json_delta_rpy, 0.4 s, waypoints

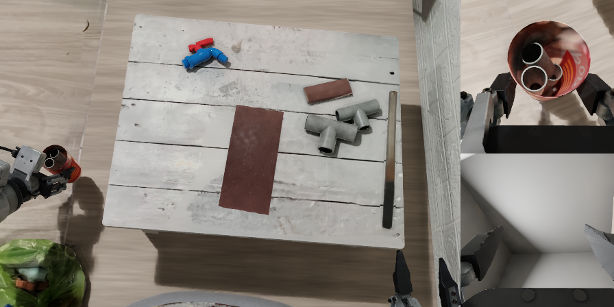R 238 -245 522, 92 27 29, 19 33 -93, 85. L 413 399 136, 59 -22 -78, -33 -94 1, 57. Camera 129 -3 1239, 30 3 -95, 11 -99 0

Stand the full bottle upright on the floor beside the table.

{"right": {"position": {"x": 0.2, "y": -0.6, "z": -0.1}, "rotation": {"roll": 0.1, "pitch": 0.0, "yaw": 0.0}}, "left": {"position": {"x": 1.5, "y": -3.5, "z": -39.4}, "rotation": {"roll": 1.1, "pitch": 0.4, "yaw": 1.5}, "grip": 0.18}}
